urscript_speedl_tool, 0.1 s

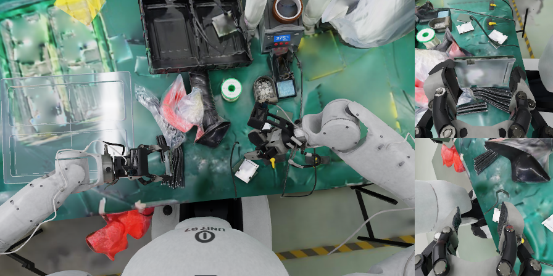R 103 770 -8, -75 62 -23, 31 64 71, 59. L -129 785 -49, 92 38 8, 8 0 -100, 74. Camera 977, -2 100 3, 100 2 0

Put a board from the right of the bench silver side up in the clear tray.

speedl(in_tool([-0.042, 0.062, -0.008, -0.36, -0.29, -0.57]), a=5) # right
rq_move(129) # right
speedl(in_tool([-0.078, -0.012, -0.067, 0.01, -0.44, 0.00]), a=5) # left
rq_move(184) # left
